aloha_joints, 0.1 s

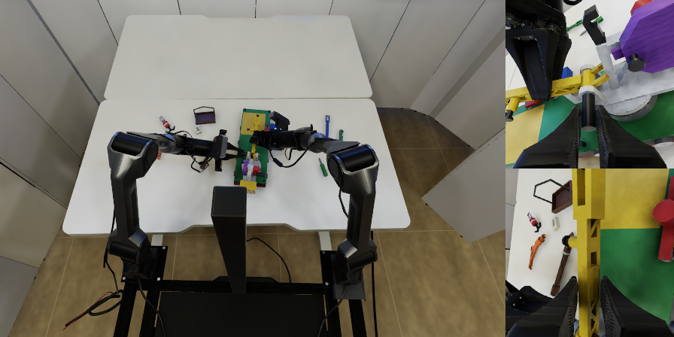R joints 20 119 -68 88 30 -51, 418 -25 98, 38 68 -63, 11 -70 -70, 19. L joints -15 121 -60 84 -53 -2, 368 32 86, 18 -87 -45, -86 9 -51, 12. Camera -198 -17 968, 50 0 -87, 3 -100 2
[-0.268, 2.106, -1.050, 1.466, -0.925, -0.036, 0.12, 0.352, 2.075, -1.192, 1.535, 0.521, -0.899, 0.19]

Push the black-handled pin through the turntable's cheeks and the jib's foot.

[-0.284, 2.097, -1.039, 1.445, -0.911, -0.030, 0.00, 0.351, 2.077, -1.194, 1.532, 0.525, -0.897, 0.06]
